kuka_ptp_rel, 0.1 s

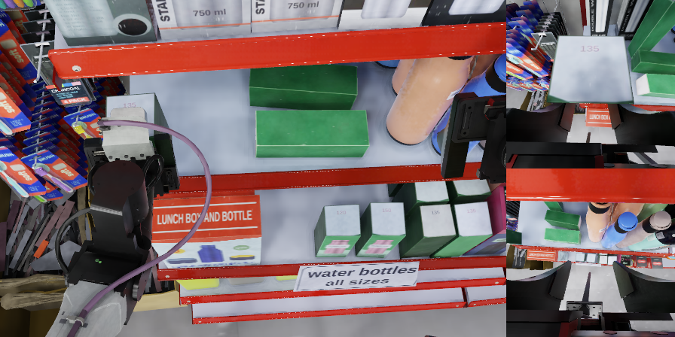R joints -16 58 74 -52 -14 -9, 274 -273 296, 83 1 -56, 0 -100 -1, 87. L joints -16 69 31 19 -14 -4, 367 166 147, 95 -2 -31, -2 -100 -2, 62. Camera 18 32 884, 38 -4 -93, -11 -99 0

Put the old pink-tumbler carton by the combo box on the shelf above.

L: PTP_REL {A1 0.29, A2 2.39, A3 1.54, A4 -0.88, A5 0.24, A6 -0.39}
L: GRIP(22.7)
